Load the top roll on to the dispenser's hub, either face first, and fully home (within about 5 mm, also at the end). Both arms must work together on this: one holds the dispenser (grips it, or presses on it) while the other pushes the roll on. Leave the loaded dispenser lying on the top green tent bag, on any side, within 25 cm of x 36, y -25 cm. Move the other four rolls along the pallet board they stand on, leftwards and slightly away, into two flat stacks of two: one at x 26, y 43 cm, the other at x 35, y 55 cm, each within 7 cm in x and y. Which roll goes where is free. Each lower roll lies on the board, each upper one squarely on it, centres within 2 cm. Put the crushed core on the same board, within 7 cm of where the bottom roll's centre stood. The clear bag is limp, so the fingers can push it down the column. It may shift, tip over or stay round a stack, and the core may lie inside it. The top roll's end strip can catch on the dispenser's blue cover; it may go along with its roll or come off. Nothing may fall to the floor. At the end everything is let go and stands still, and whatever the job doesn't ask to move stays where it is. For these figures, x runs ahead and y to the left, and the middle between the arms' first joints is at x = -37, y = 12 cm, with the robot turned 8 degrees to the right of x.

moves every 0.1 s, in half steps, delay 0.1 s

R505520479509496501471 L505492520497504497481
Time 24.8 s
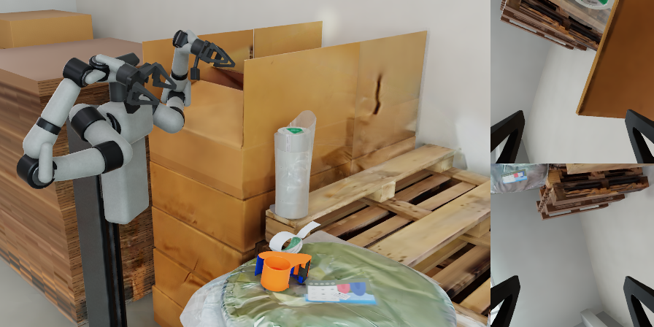C521 R451596627588537471539474588089e363644609 L490595739587536466522532592089e433645807

R509542461516492503471 L509484543494506496481
R511558443521492505483 L513476559491506493490
R504534463514496504500 L508482542494502494500
R501536466513494502500 L510486541494502494500e509518497
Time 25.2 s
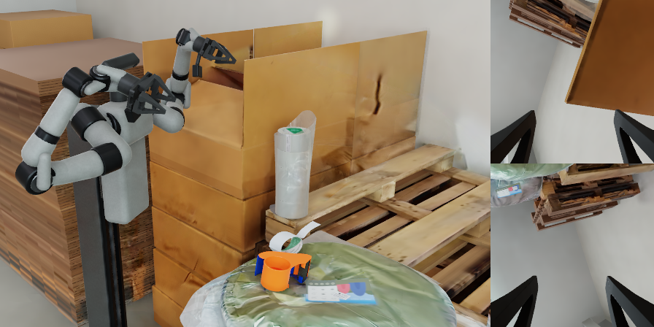C521 R453603621589541480535467587059e361649611 L491593745586533461528533590069e432647807

R504548463518492502500e495540510 L512484551493506492500e511520496
R503564448523494505500e494548513 L512478564490506491500
R498534471511496500500 L505480545493502492500
R495532480512494498500 L513490542494502494500
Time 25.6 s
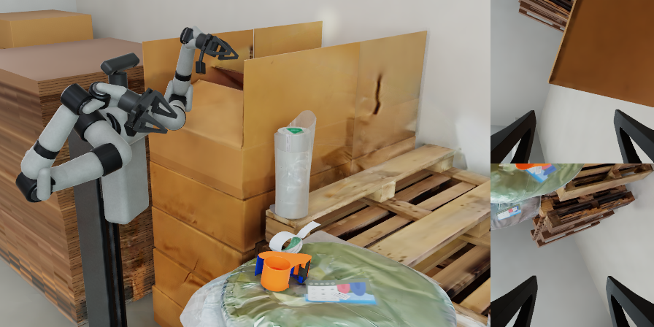C521 R454613613589545489532457584059e359656612 L493590754585527455534536587069e434649807

R499550473517492500500 L516488550493504492500
R499568460522492503500 L522486567487504492500
R497542473515496501500 L513490542492502494500
R497544480515498501500 L515492541492502494500
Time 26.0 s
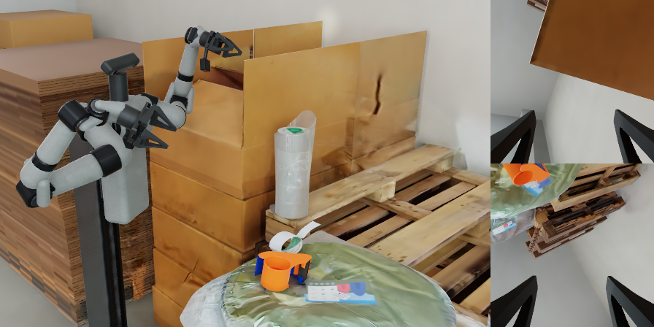C521 R455622608589546498528448581059e358660614 L495588761584522450540538583069e435651806

R501556478519494500500 L521488548491504493500
R503576471524494502500 L528486560487504494500
R497546480515498501500 L515490541490502495500
R499542485515498501500 L519490536488502496500
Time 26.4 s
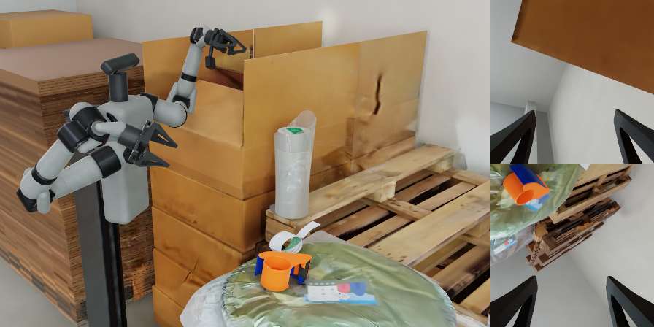C521 R456633604588547507526439574059e357665617 L498585768582515445545542579069e437651806

R504556488521496499500 L529490541485504495500
R506576481526496501500 L537490550482504496500
R500546487515498501500 L519492536488502496500
R504544494515498501500 L521490524488500496500
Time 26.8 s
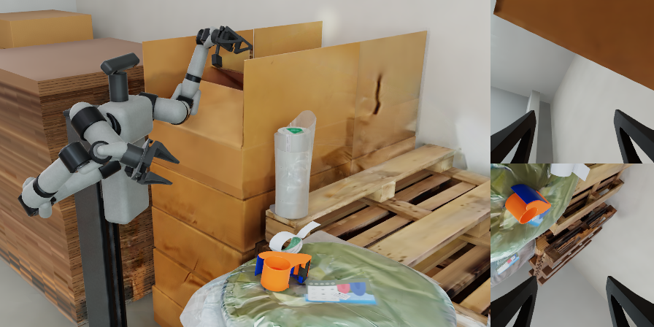C521 R457644601588546515525429566059e356669619 L503583774580508440550547573069e440651805

R510556499522498501500 L531488523484502497500
R514576497526498501500 L542490529480504499500
R505544496517500500500 L524490525487500498500
R509542501517500500500 L525486517487500498500e504498499
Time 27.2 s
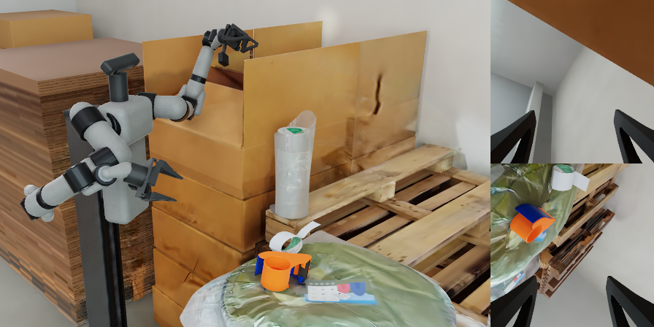C521 R459657601587544523526421555059e356674622 L510581777577501437553553566069e444651803

R515552505522500501500 L536482511483502500500e506496500
R520572508527500503500 L550484514480500503500
R510540505517500500500 L531490510488498502500
R513538508517502500500 L528482507485500499500
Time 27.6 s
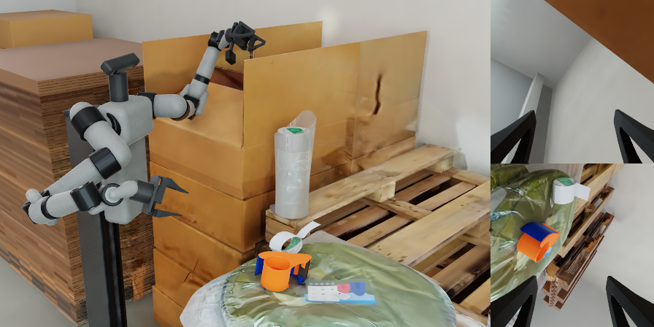C521 R463666602586542529526415545059e357677623 L515578777576495435554559559069e446650803

R520550514522502501500 L541478502481500500500
R524568521525502504500 L552478498480500505500
R514538514515502501500 L529484503488498502500
R515534518516502503500 L529482498490498501500
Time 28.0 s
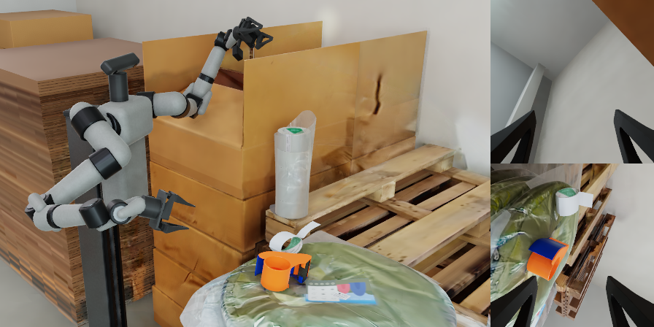C521 R466677604586539534528410533059e357680625 L522574776575489434555566551069e449648802

R521546524522502503500e499510509 L540478494484498502500
R527562533525502506500 L550476486482500504500
R515538518516502503500 L527484492490500501500
R517532524516502503500 L526482491492498503500
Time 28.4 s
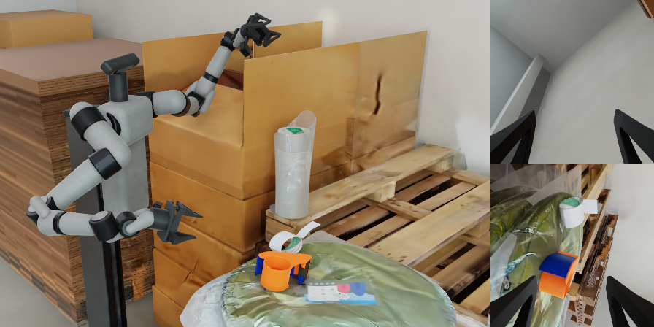C521 R471686609585537538531407519059e358682627 L529570774574484435554572543069e451646801

R524542532520504503500 L535476485487496505500
R528556543525504506500 L544476476485498505500
R517528524516504503500 L525484487492500501500
R518524526514504504500 L525484487492498503500e499480504
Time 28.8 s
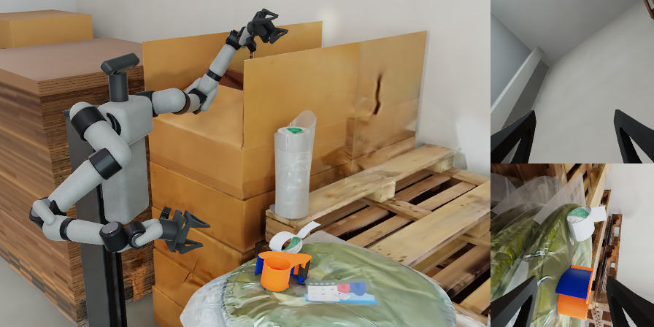C521 R475695615585534540535407505059e359685629 L535566770575480436552577536069e453643801

R527534535519504506500 L535476479487496507500
R530548549526504508500 L542478468486498509500
R531540544524506506500 L535480462484502510500
R534534547524508506500 L526468461482504509500
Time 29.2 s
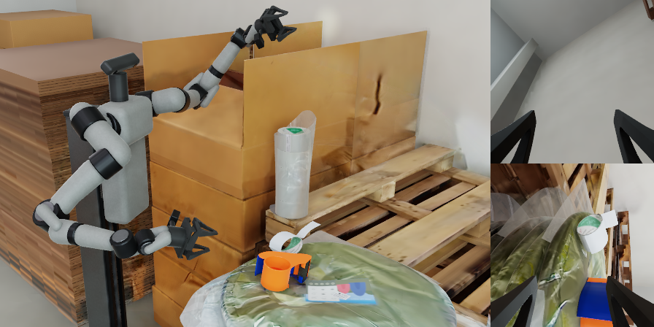C521 R480704622584533542540409491059e360688632 L544562766578480441546582532069e453638802

R532530548524508506500 L523470458484504508500
R531528551524506508500 L524474455484502508500
R533528552525506510500 L523474451483502510500
R533524552522506509500 L519478453483502512500
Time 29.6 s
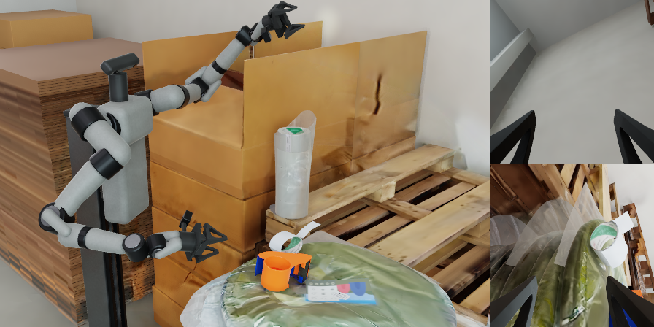C521 R487711632585531543545415473059e363692636 L550558758579479443540588524069e455632802

R533520552522506509500 L514476455483502510500
R535518557523506511500 L512480451481502513500
R535514556520506510500 L510484452484502514500
R537510555521506512500 L505482454486500514500
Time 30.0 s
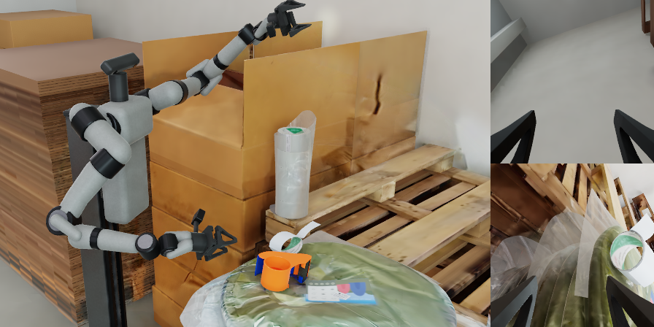C521 R494718644584531544550426456059e367697642 L556556747582481446530594513069e455624801

R538508559524506513500 L502480453484500514500
R537502557523504511500 L500486453484500514500
R537500557523506511500 L498488452485500516500
R539500556522508513500 L496486448483500517500
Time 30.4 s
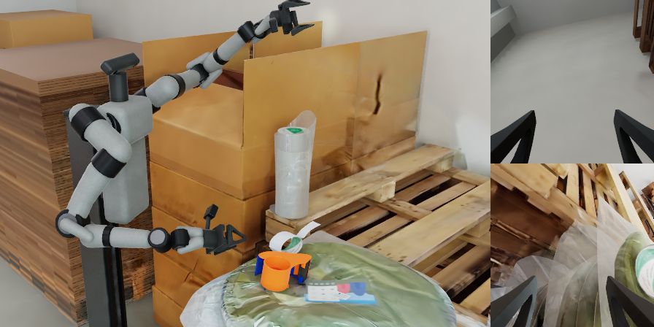C521 R500720654583532545554437444059e371700647 L557554740585484450522597507069e456617799

R534498554521506512500 L495490449485502516500
R535490551521506512500 L494490447486502515500
R539490556522506515500 L496492446487498517500
R535486557521504512500 L494494447489498517500
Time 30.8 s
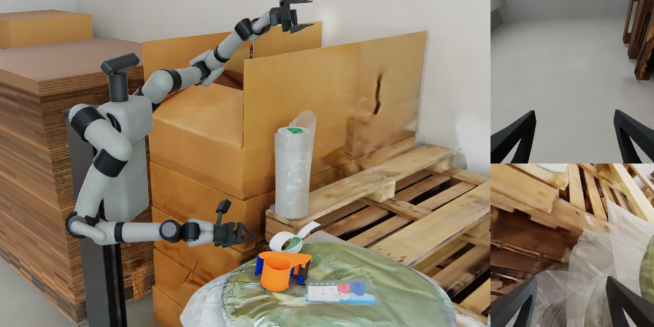C521 R508721667582535546558455432059e378703654 L557553729588491453508600496069e459614795

R534480554519506512500 L490488448490498514500
R533484558522506515500 L490490448490496514500
R529480558522504513500 L490494448492496513500
R530476553520506514500 L489492446492496513500
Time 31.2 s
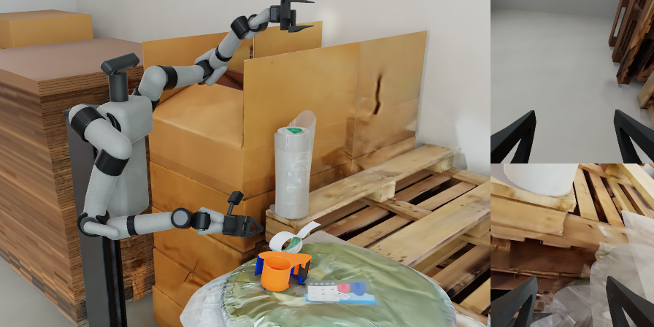C521 R513719677580536547558469425059e384704659 L556553721589497455498599490069e463612789

R528478556519506517500 L489490446492494513500
R526474556520504514500 L489490446491496512500
R518484527511502507500 L495490474494498506500
R512488523508502506500 L498494482496496506500
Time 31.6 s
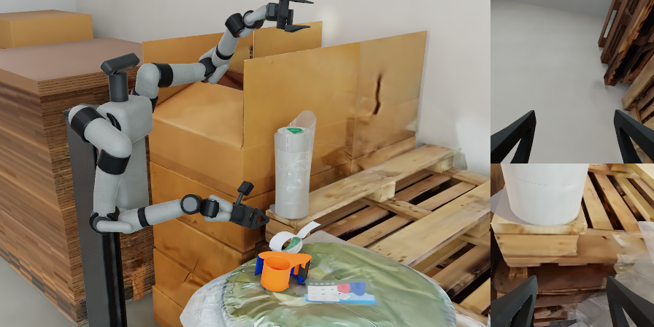C521 R518715687578538549558485420059e390705665 L553551710590502457490598485069e467609782

R510490528510502509500 L502500482496494508500
R511486532512502509500 L499498475496496508500
R512484521508502506500 L498496482496496506500
R509490518506500504500 L500496487497496503500
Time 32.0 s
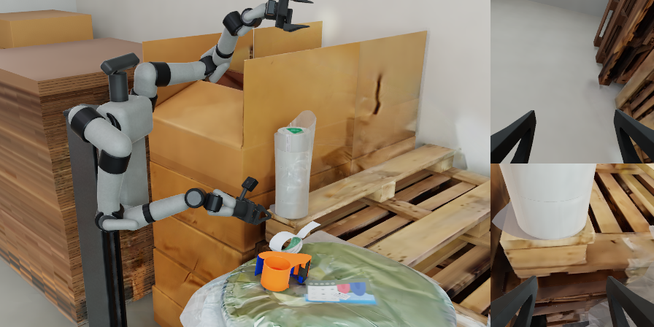C521 R519714692577540550557493418059e394705667 L553551706591505459486597482069e469607778

R508492516503500503500 L502500489497498503500
R507494514504502505500 L503502490498498505500
R505492515506502504500 L504502492498496505500
R507492514505500502500 L501500491
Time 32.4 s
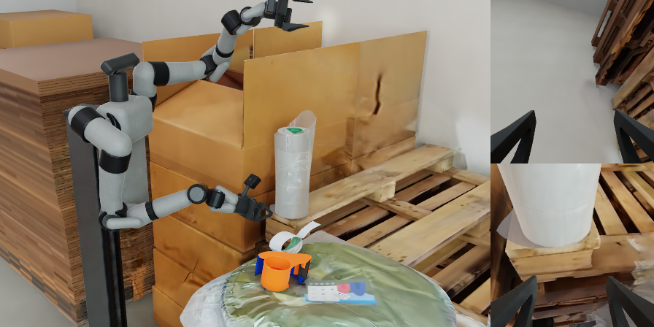C521 R520712695576541551557497418059e396704669 L552551703591507460484597480069e469605776

R507494513505500502500 L502500493
R503496509 L503502497
R502496506 L507502502
R501498504 L506502504
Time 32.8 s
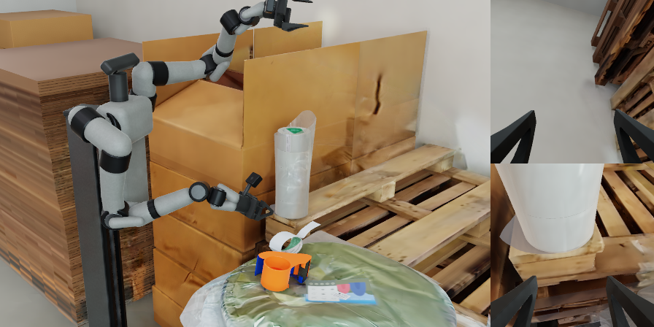C521 R521712696575541551556499417059e397704670 L552550702591507460484596479069e470605775

R501498504 L505502502
R501498504 L505502502
L504502501
L503502501
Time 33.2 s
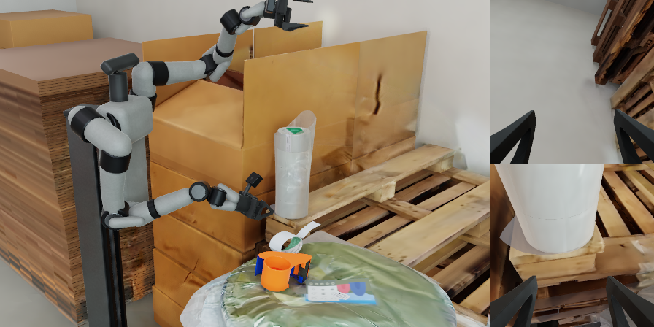C521 R521712696575541551556500417059e398704670 L552550702592507461484596479069e470605774

hold
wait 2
R514504516 L500500500501500502495
R527508533501498497500 L500500500499500503495
R519504525e518496498 Le499498498
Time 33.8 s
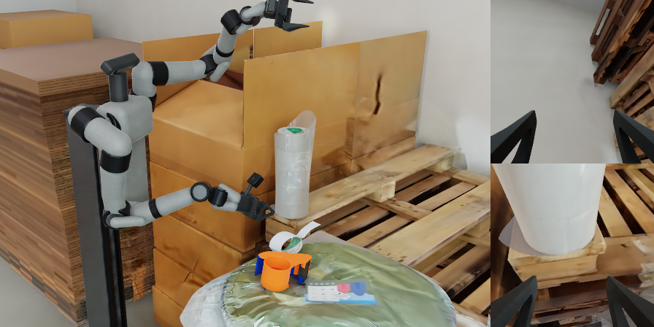C521 R523713699575541551556500417059e399704671 L552551702592508461483596479066e470605774

R522502520501498496500
R529504528499496496500
R532512542501496497500
R521500524e520494501 Le500500500
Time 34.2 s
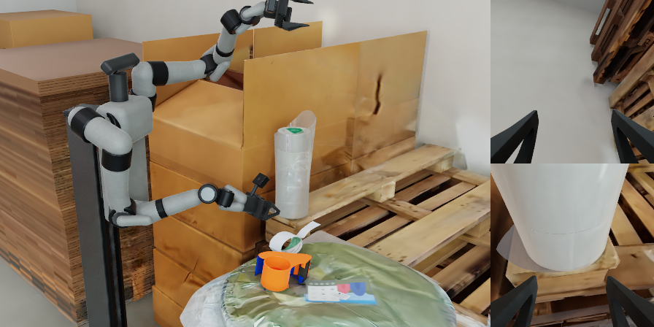C521 R527715705575540553558500419059e404703671 L552551702592508461483596479065e470605774

R523498522501498496500
R523500522
R520504527
R521492522
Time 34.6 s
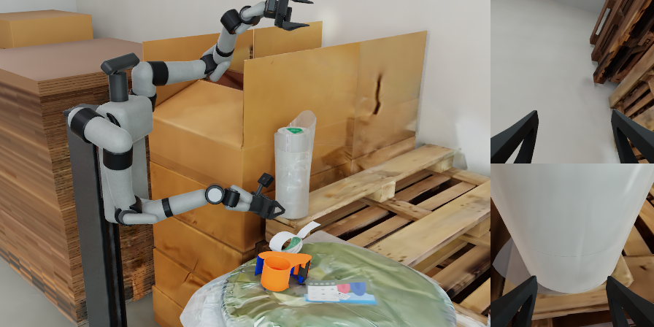C521 R532717710574539554559499419059e408701673 L552551702592508461483596479065e470604774

R523490524
R529490528
R534490537
R534488541
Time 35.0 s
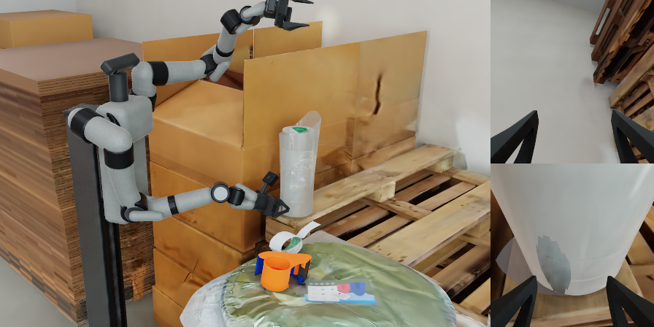C521 R536717714575539554559499419059e413699675 L552551702592508461483596479065e470604774

R534488541
R534490541
R534490543
R533490544
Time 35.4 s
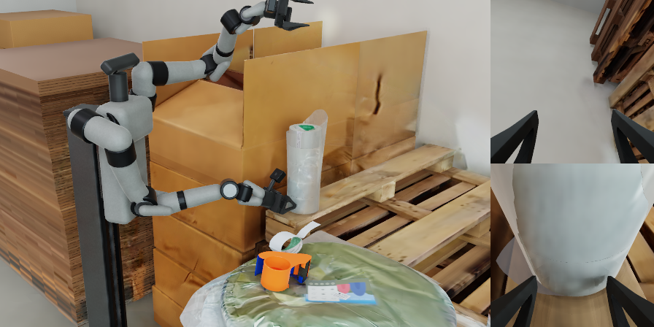C521 R543717722575539554559499419059e420696679 L552551702592508461483596479065e470604774

R534490541
R535490539
R534490537
R534488537
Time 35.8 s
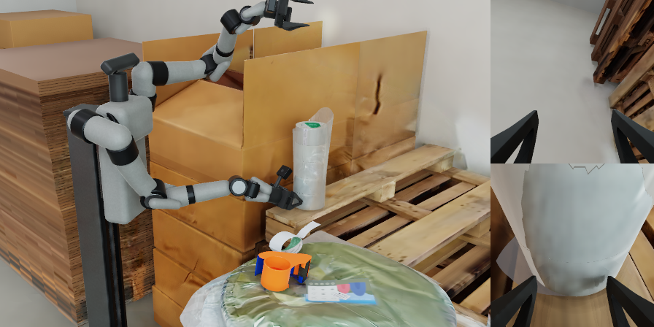C521 R549717730574539554559499419060e427690683 L552551702592508461483596479065e470604774

R537488538
R537488538
R535488539e553446500
R523486524e539462490 L500496470495492504500
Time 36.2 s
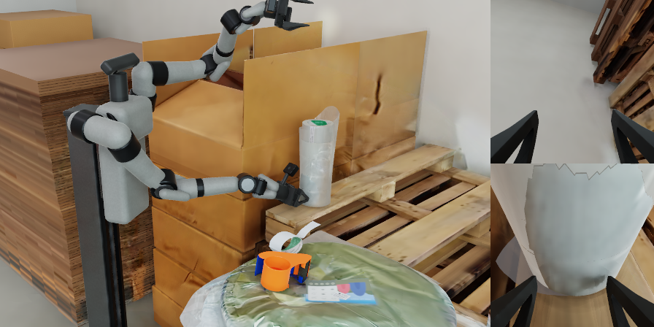C521 R555717737574539554559499419060e435683686 L552551702592508461483596479065e470604773

R511488507 L501490442489486506500
R506490498 L491478420491488503500
R489488487 L488480426487488500500
R474484475 L494492430485484501500
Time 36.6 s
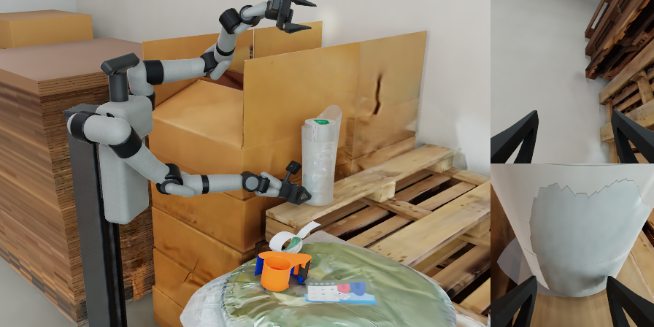C521 R557715739575539554559498420060e438680684 L553551692594512468478593470065e472600761

R467492472e464540464 L499506430488484502500
R454506466e459542457 L508522438487486500500
R449496457 L517530452486486496500
R455476457 L521540458489488498500
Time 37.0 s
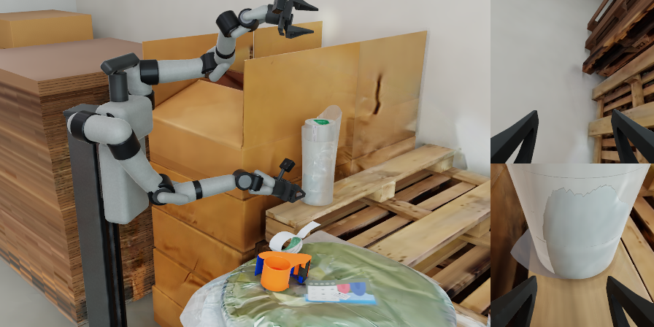C521 R549711732575538553559498419060e431687678 L554554678597510477481588457065e474600744

R471470461493500498500 L531558468487490500500
R488472453482502496500 L531558478487490498500
R497468450478502493500 L530560483487490500500
R500462451478502491500 L530566489487490500500
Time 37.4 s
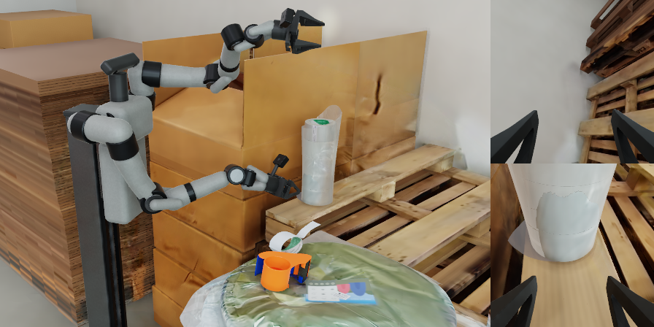C521 R546703724577540549557489419060e427691671 L560566672598510482482584448065e478609735

R495472451476502494500 L528564494487488498500
R491480452476502494500 L525566498487490500500
R491484450476504494500 L521566499489492500500
R488486449475504496500 L518564508489490498500
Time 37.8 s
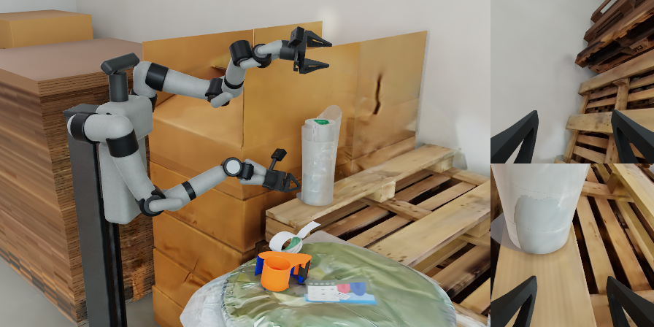C521 R545698716580543542555476420060e427690666 L565578671599510487484579441065e480619729

R488488449477504495500 L516564509489490500500
R488488449476504494500 L513566512487492500500
R486494448475504496500 L510564517487490500500
R486496450475504496500 L511564519489490500500
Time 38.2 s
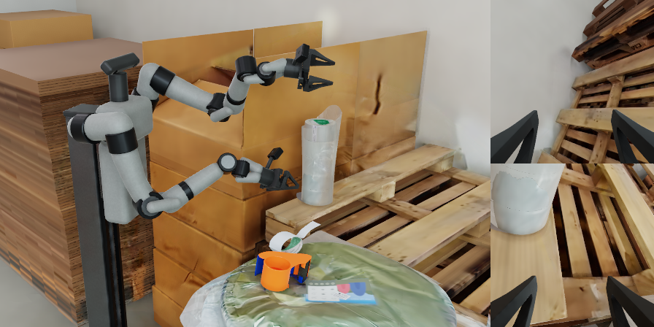C521 R543696706583547532551461423060e426689658 L568592672599510491486574434065e481632727

R486494448475504496500 L507566521489490500500
R484496448475504496500 L502564525487490500500
R483498447478504497500 L502562525488490502500
R483500447476504498500 L499562528490490501500
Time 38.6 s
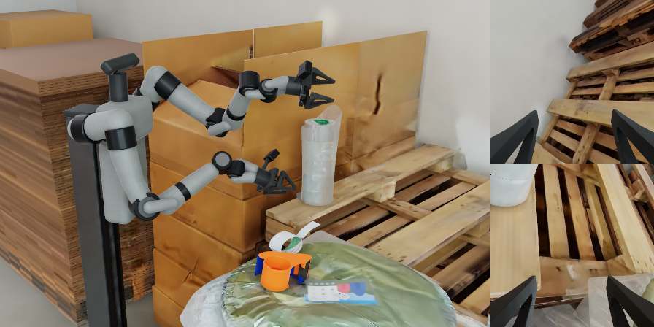C521 R540695695585549520547446430060e425687650 L569608676599513496488567427065e479646725

R481500447475504496500 L496562531489488500500
R482500449477504495500 L497562533490488501500
R481502445476504498500 L495564534491488503500
R479500442476506498500 L492558537490488501500
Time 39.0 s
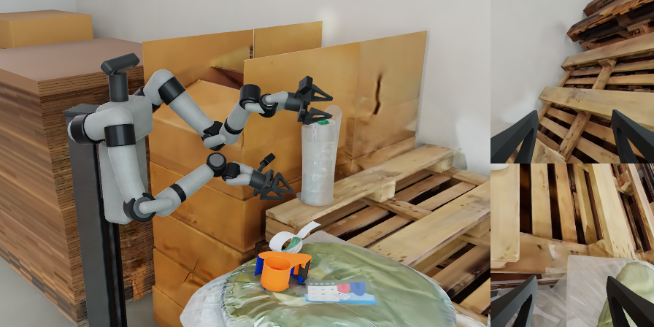C521 R537695687586549511545436437060e423685643 L569620680599516500490562422065e476656724

R480498443475504496500 L492558537490488501500
R479500446475504496500 L491560539491488503500
R477502442476506498500 L489560542491488503500
R478498444476506498500 L487554541491488503500e460554484
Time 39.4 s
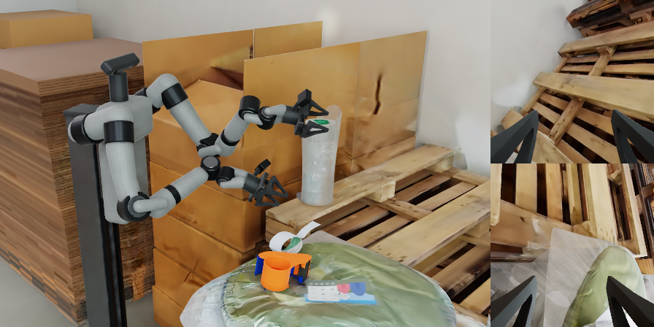C521 R532696675587549498541425449060e419681634 L567634686598521505493555417065e470668723

R478496444475504496500 L488556543491488503500e457554481
R475498441475504496500 L486560537489490504500
R477500440475506496500 L486560539491490505500
R475500443476506498500 L486556545491488505500
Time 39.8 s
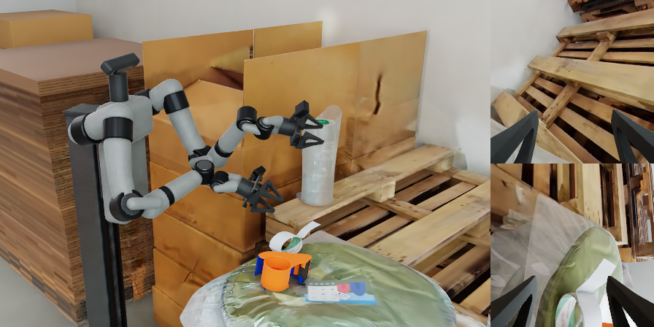C521 R528696666588546489538417459060e416677628 L564645692596526509495549413065e464676721

R474496444476504498500 L485552548491486503500
R475494441478504497500 L484552546492488503500
R474496439476506498500 L484556546493488505500e454536484
R470498441475506496500 L484556550492488503500e451534481
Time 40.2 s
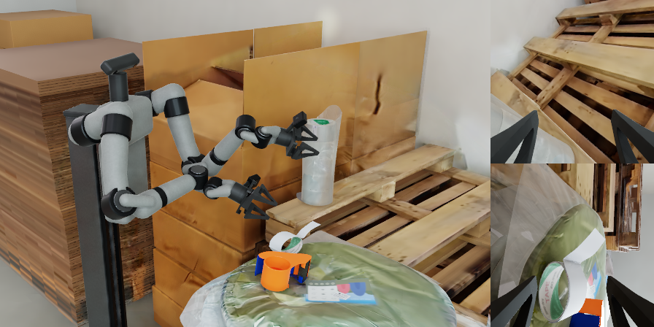C521 R523696655588543479536411472060e412672621 L561657699594531514499544410065e457684721

R471496442476504498500e471478472 L484556544491490505500
R470494441476504498500 L484556546493488505500
R467498442477504500500 L484552550493488505500
R467498444477506500500 L483552548493488505500
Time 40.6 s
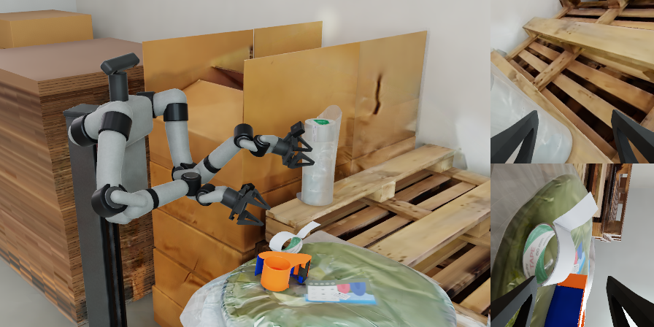C521 R518695644588537470534407486060e408668616 L558669707591536518503538408065e449689719

R481494464487504498500 L483552548493488505500e459520485
R495492487 L483554547492488503500e455518482
R500494500 L481552549495488504500
L483554553495488504500
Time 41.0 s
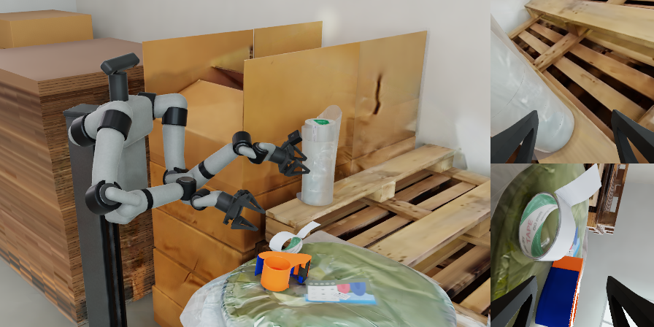C521 R514695638587534465534406493060e405665614 L555682716588542523509533406065e441693717

L487552552494488502500
L488552551492488503500
L488554545491490505500
L490550544491492503500
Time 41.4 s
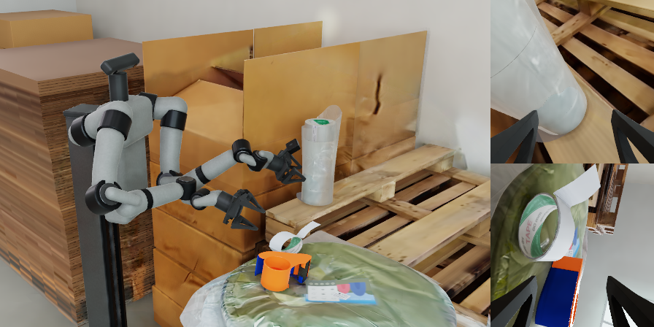C521 R514695639587534465534406493060e405665614 L553692725585545528515531406065e437695716

L493544539492492501500
L495528523494496500500
L498522518496496499500
L499522520496496499500
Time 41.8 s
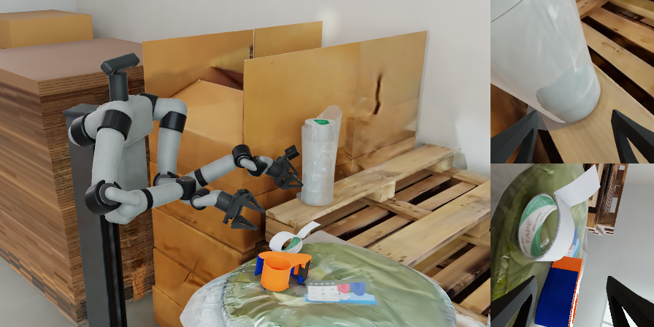C521 R514695639587534465534406493060e405665614 L551699733582548531519529406065e434696716

L497524522496496499500
L496522514
L500518511496498499500
L499516509
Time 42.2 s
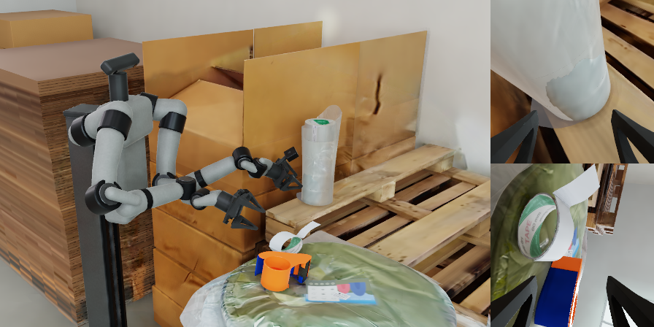C521 R514695639588534465534406493060e405665614 L551703737581549533522527406065e433697715

L500512506
L501512504496500499500
L500514506
L499512504
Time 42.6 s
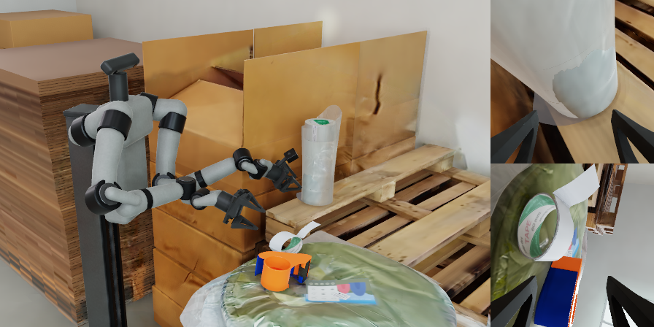C521 R514695639588534465534406493060e405665614 L550705739580549534523527406065e432697715

L501508502
L502506499
L502502495
L502502495
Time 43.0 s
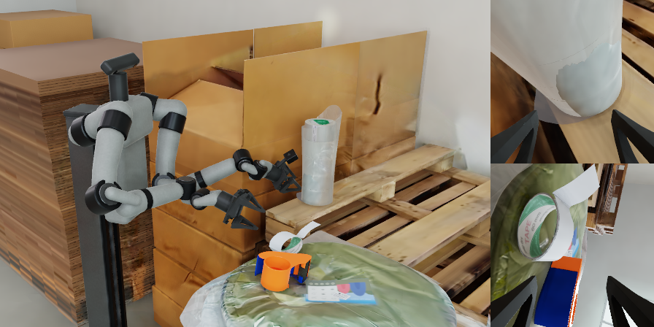C521 R514695639588534465534406493060e405665614 L550706740580550534523527407065e432697715

L502502495
L502502495
hold
hold
hold
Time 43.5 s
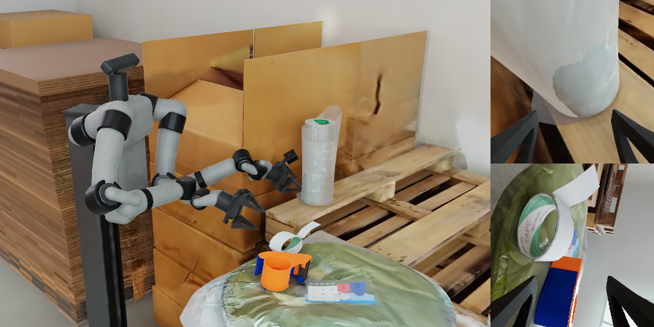C521 R514695639588534465534406493060e405665614 L551706740580549533523526406065e432697715

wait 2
R519512500500500500493 L510512499500496500500
R539522501502500499493 L518522496500492500500
R548530504 L523526492498490501500
R548528510504500501500 L526514491499492496500
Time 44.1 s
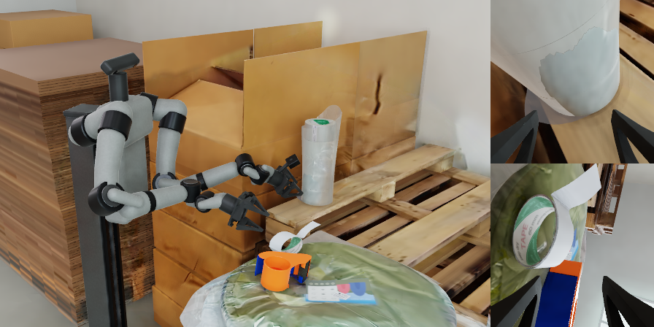C521 R519697638588533465533406494052e407667615 L552711739579551535525526407065e433696714

R541522502 L523504500499494496500
R532516495 L517498511
R529514492 L519486517
R529516492 L520486514
